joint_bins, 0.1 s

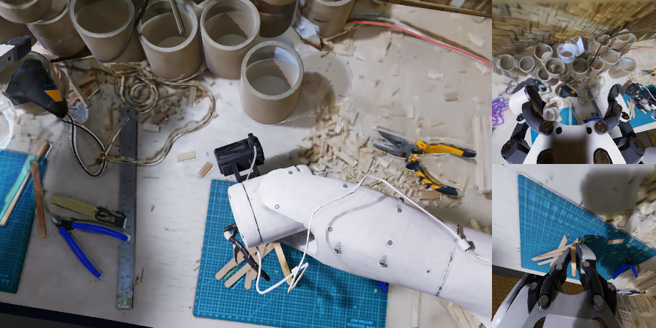R joints -29 -74 -1 -88 -25 51 74, 309 -2 32, 2 1 -100, 44 -90 0, 8. L joints 81 -50 -110 -125 35 -3 -74, 458 346 369, 79 -22 -58, -26 -96 0, 120. Camera 217 25 952, 19 2 -98, 11 -99 0

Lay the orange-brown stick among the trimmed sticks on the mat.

128 124 128 130 128 128 128 0 128 128 128 128 128 128 128 255
